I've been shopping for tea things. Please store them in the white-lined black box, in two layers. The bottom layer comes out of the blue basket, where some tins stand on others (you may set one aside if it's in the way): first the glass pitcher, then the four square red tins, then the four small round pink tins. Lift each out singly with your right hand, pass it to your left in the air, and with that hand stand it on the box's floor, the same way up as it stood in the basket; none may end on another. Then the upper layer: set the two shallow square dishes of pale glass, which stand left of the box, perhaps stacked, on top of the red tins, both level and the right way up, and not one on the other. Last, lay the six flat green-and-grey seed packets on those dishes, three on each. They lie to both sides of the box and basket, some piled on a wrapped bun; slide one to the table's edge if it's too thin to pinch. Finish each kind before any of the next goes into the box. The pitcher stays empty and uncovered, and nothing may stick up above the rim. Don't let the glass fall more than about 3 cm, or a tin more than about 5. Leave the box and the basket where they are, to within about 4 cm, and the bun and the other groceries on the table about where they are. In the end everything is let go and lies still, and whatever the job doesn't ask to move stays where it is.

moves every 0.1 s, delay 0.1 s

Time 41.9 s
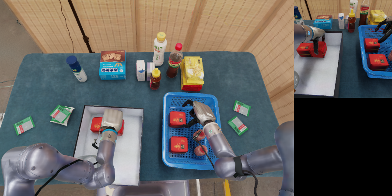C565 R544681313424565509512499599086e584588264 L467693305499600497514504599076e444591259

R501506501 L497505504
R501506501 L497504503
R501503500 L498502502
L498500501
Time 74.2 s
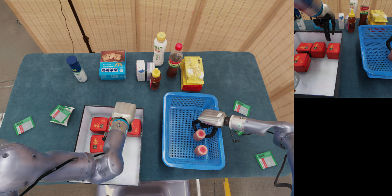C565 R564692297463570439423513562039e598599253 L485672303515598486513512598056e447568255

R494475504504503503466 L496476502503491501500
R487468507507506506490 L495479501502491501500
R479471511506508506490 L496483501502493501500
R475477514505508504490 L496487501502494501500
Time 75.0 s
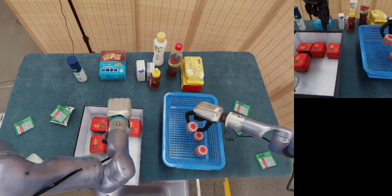C565 R551677302449572452431500573039e602585250 L482660303515599493494508599056e452560251

R464485514502504504490 L496491502502495500500
R478490509502503502490 L497494502501496501500
R477492508500503501490 L497495502501496501500
R472493511500504501490 L498495502501495500500
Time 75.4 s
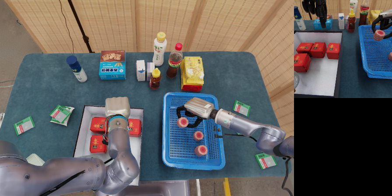C565 R540674306445571456435497576039e600584251 L480657304514599495487507599056e454559250

R463490513500504502490 L496496501501494501500
R476493508500503502490 L498498501501496501500
R475494506499503501490 L499499501501497501500
R470495508498504500490 L498499501501495500500
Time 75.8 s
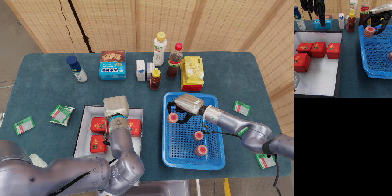C565 R529672310443572459439497579039e599585252 L479656304514599497481505598056e456559250

R460492508497504501490 L497498502501494500500
R474494505498503501490 L498499501501497501500
R473494502496504503490 L500501502501497501500
R470496505497505500490 L499503502501495501500
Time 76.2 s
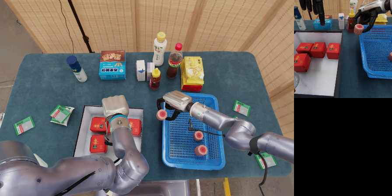C565 R519671313444573461442499581039e595587256 L479655305513599499475504597056e458560250

R458491504495505502490 L499503502502494501500
R461492506496505500490 L501506502502493501500
R464495506496505498490 L502508503501492501500
R475496502497503499490 L501506502501495501500
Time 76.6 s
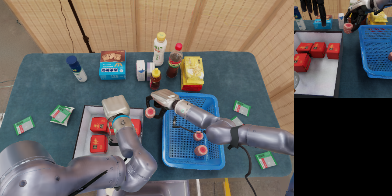C565 R503670314441570460448505585039e581580264 L479657306512599503466502594056e462564250

R478496500497503499490 L503509503501495501500
R480499499497504498490 L504513504501493501500
R481497498 L504511502501495501500
R485498497498501498490 L504510501501497501500
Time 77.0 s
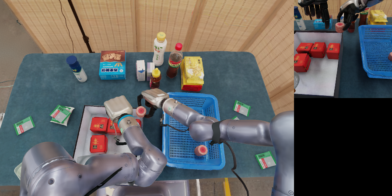C565 R495669314440569460451509587039e569574268 L480661307511599505459500591056e467569251

R488499497497502498490 L505511502501497501500
R486497497498502499490 L505511502500497501500
R491499498 L504509501
R492499497 L503507502
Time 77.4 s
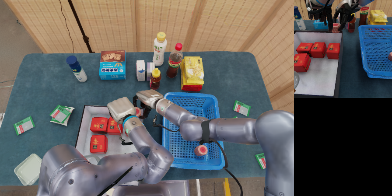C565 R492669313441570459454513588039e562571268 L482664308510599506456499590056e471574251

R492499496 L502507501
R494499497500500499490 L502505501
R494499497 L502505501
R492499497 L503506502
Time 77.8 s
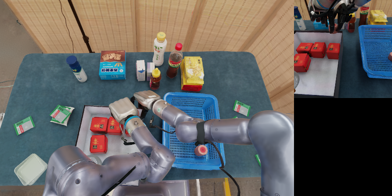C565 R489669312441570459455513588039e558570268 L483667309510599506456499590056e472577251

R493499497 L503506501
R497499499 L501504500
hold
hold
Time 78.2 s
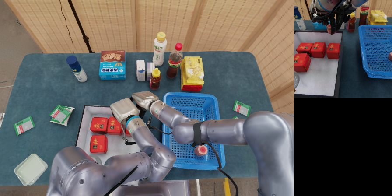C565 R488669311441570459455513588039e557570268 L484668309510599506456499590056e473578251

hold
L500501500500500500460
L500500500500500500460
L500500501501500499466
L500500501501500500466
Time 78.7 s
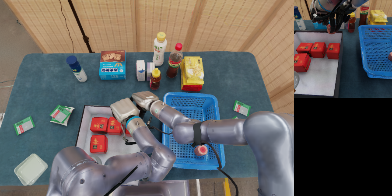C565 R488669311442570459455513588039e557570268 L484668309510599506456499590039e473578251

L500499500500500500466
hold
hold
hold
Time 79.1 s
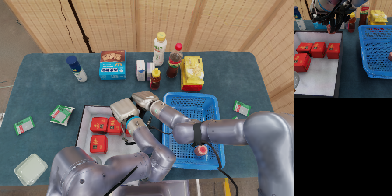C565 R488669311442570459455513588039e557570268 L484668309510599506456499590039e473578251

hold
R499500499500500500524
R500500499500500500524
R500500500500500500520
R501500500500500500506
